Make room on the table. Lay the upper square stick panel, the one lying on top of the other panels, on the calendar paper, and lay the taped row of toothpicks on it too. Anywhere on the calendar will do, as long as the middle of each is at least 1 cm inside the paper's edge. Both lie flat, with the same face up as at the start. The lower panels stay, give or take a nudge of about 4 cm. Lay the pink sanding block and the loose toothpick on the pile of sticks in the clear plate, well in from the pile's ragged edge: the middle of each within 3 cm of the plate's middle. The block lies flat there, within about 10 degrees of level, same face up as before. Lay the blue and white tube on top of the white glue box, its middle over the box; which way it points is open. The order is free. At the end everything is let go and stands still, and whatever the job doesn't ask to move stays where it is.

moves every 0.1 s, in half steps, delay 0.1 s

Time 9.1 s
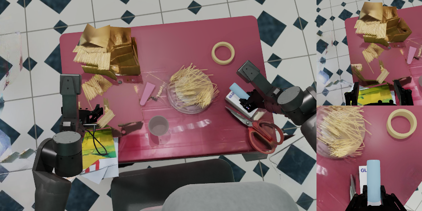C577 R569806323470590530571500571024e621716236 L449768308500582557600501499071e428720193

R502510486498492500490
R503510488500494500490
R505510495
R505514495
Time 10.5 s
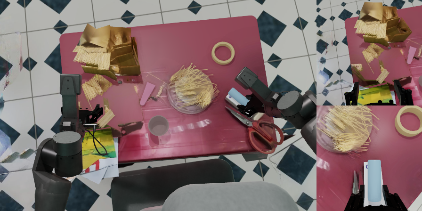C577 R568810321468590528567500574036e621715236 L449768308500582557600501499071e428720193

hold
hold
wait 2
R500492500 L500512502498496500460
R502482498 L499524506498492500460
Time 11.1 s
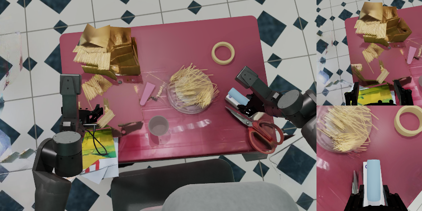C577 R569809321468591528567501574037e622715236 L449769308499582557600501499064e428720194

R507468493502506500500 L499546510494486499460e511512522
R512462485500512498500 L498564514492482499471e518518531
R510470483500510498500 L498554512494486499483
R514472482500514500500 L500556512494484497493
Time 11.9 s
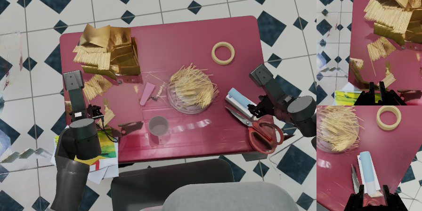C577 R575796317475591534580500559037e624713224 L447791312488587548597501523011e439727204

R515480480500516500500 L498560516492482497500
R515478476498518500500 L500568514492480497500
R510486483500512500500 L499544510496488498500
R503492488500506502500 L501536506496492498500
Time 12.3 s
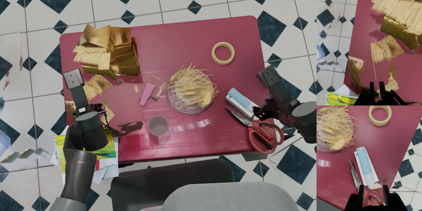C577 R578792314479591536586499551037e623713219 L446801314484589544594500533011e443729209

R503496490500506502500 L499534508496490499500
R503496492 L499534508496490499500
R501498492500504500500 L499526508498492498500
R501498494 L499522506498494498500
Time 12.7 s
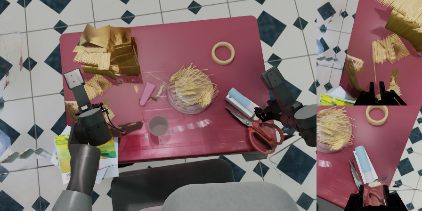C577 R579791313479590538587500548037e623713216 L446808316482590540592500539011e446730213

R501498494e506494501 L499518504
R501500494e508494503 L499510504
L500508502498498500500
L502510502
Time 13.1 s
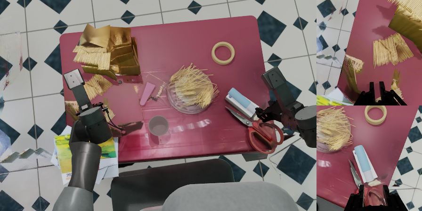C577 R579790312480590538588500547037e624712216 L446811316482590539591500541011e447730215

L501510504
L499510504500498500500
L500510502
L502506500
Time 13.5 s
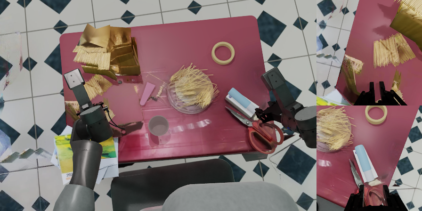C577 R579790312480590538588500548037e624712216 L446813317482591538591500543011e448730216

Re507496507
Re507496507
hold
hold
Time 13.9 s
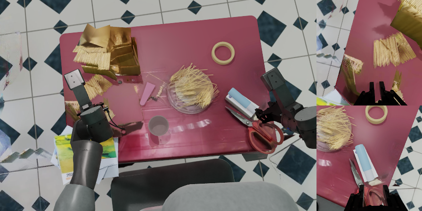C577 R579791312480590538588500548037e624711216 L446814316482591538590500543011e448730216

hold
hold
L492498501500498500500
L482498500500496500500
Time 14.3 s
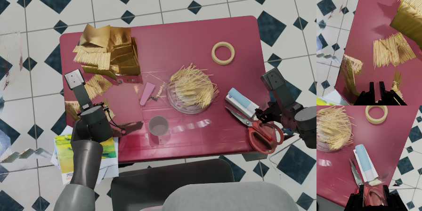C577 R579791312480590537588500548037e624711216 L446813317482591538590500543011e448730216

L466498498500494500500
L458498495500492500500
L460498495498494500500
L470500494498496500500
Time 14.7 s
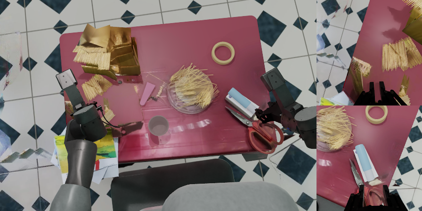C577 R579791312480590538588500548037e625711216 L440813316480591538589500546011e446730216

L474500497
L478500497500496500500
L480502496
L484502496
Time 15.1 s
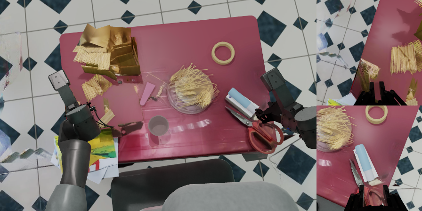C577 R579791312480590538588500548037e625711216 L435813316480591537588500548011e445730216

L486500498
L490500499500498500500
L490504497
L488506497
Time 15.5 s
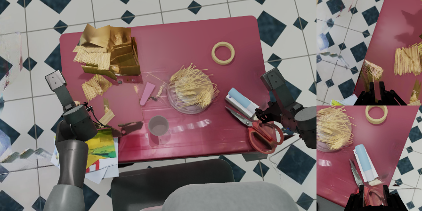C577 R579791312480590538588500548037e625711216 L434813316479591537587500549011e444730216

L490504497500498500500
L494502499
hold
hold
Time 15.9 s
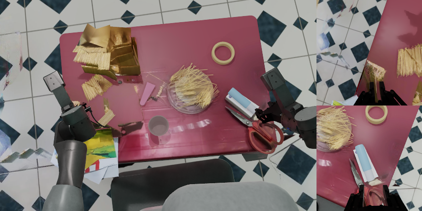C577 R579791312480590538588500548037e625711216 L432814315479591537587500549011e444729216

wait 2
L498502500
L498504502
L498508504
L498510504
L498510504
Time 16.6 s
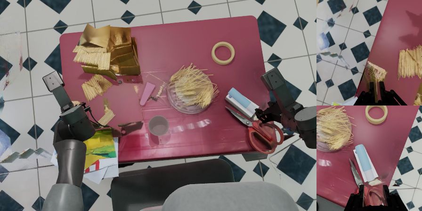C577 R579791312480590538588500548037e625711216 L432815316479591537587500550011e444729216

L498510504
L498510504
L500508500
L500506500
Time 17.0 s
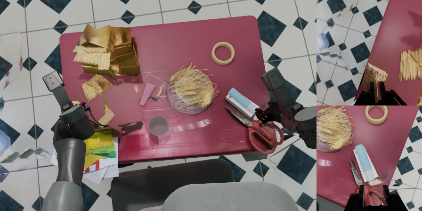C577 R579791312480590538588500548037e625711216 L431817317479591537587500550011e444729218

L502506500
L502506500
L502506500
L500504500
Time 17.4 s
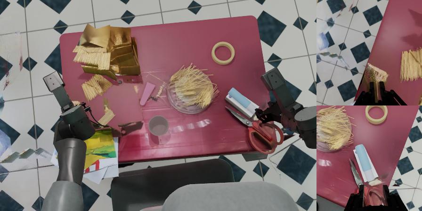C577 R579791312480590538588500548037e625711216 L431818317479591537587500550011e444729218

L500504500
L502506500
L502506500
L502506500
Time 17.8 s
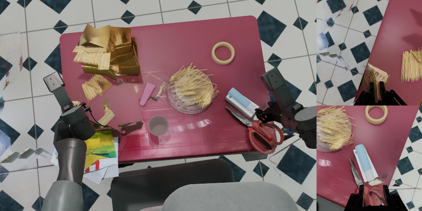C577 R579791312480590538588500548037e625711216 L431819317479591537587500550011e444729218

L500506500
L500506500
L500500500
L500500500
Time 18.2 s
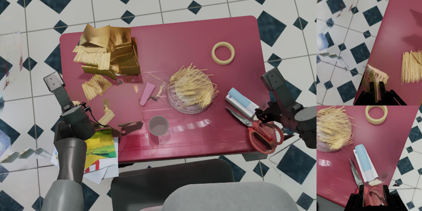C577 R579791312480590538588500548037e625711216 L431819317479590537587500550010e444729219

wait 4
L500502500
L500504500
L500504500
L500506498
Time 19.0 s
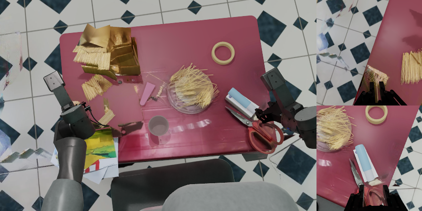C577 R579791312480590538588500548037e625711216 L431819318479590537587500550010e444729219

L501508496
L501508496
L503508494500500500495
L503508492500500500495
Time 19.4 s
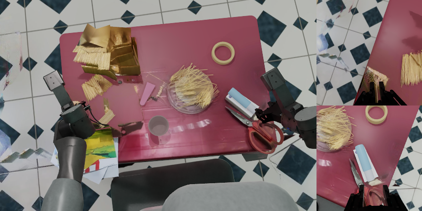C577 R579791312480590538588500548037e625711216 L431819318479590538587500550008e444729220

L503508492498500500495
L502506496
L502504496
L503504494
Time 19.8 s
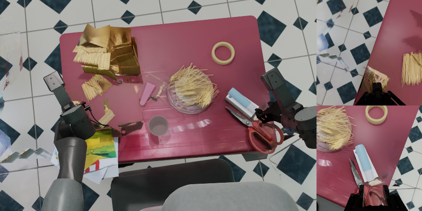C577 R579791312480590538588500548037e625711216 L431820318478590537587500550000e444729220

L503498494498500500506
L503490494
L508472503
L511458511
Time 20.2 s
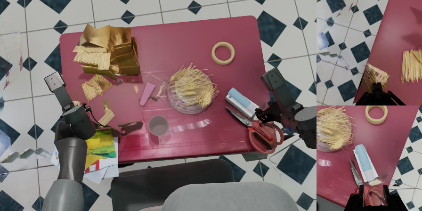C577 R579791312480590538588500548037e625711216 L432818316478591536587501550000e444729219

L509470511
L501488506
L498496500
L498496502
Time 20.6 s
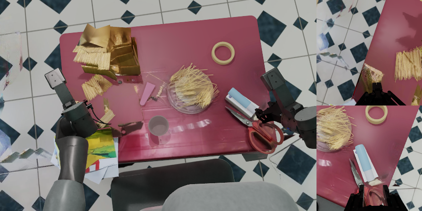C577 R579791312480590538588500548037e625711216 L433815318479591536587500550000e445730218

L498498502
L498498502
L498498502
hold
L512498503502504500500
L526498505502506500500
L549498508500512500500
